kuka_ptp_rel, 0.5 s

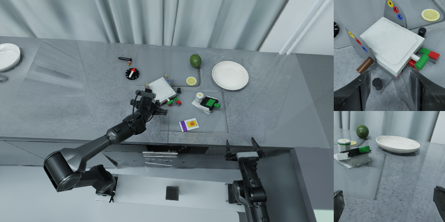R joints 8 -1 3 -7 11 0, 182 -276 72, 98 10 -15, 12 -98 14, 99. L joints -44 74 -53 49 34 -64, 323 110 131, 78 -17 -61, -23 -97 -2, 39. Camera -115 28 873, 47 2 -88, 6 -100 1

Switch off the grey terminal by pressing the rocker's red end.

L: PTP_REL {A1 -2.23, A2 11.41, A3 -9.36, A4 -2.43, A5 -0.84, A6 0.17}
L: GRIP(17.3)
